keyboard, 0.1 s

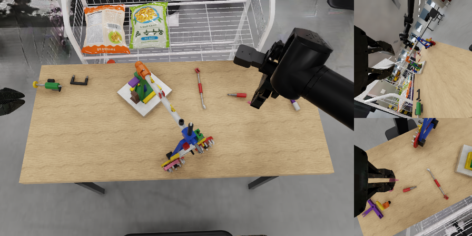R 252 779 378, -11 99 -1, 39 5 92, 7. L -400 606 305, 90 23 38, -44 49 75, 31. Camera 846, 0 92 38, 100 0 0

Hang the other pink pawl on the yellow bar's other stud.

R> a3 r5 s6 e3 j3 x7
